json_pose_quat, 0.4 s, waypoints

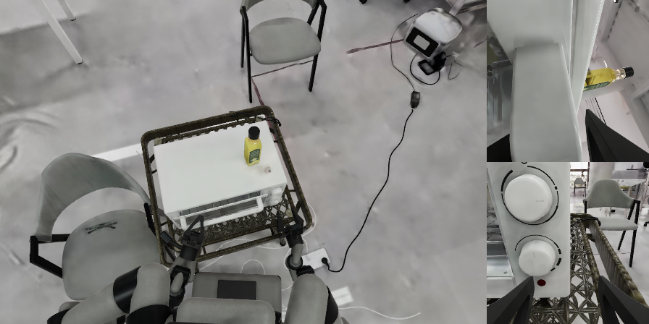R 390 -175 117, 94 33 1, 33 -94 -1, 55. L 304 129 266, 94 -24 23, -26 -8 96, 35. Camera 61 -28 1296, 41 2 -91, 7 -100 0
{"right": {"position": [0.390, -0.175, 0.117], "rotation": [0.122, -0.693, -0.116, -0.701], "gripper": 0.055}, "left": {"position": [0.304, 0.129, 0.266], "rotation": [0.583, 0.515, 0.345, 0.525], "gripper": 0.035}}

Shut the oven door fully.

{"right": {"rotation": [0.122, -0.693, -0.117, -0.701], "gripper": 0.056}, "left": {"position": [0.320, 0.137, 0.270], "rotation": [0.582, 0.517, 0.338, 0.528], "gripper": 0.034}}
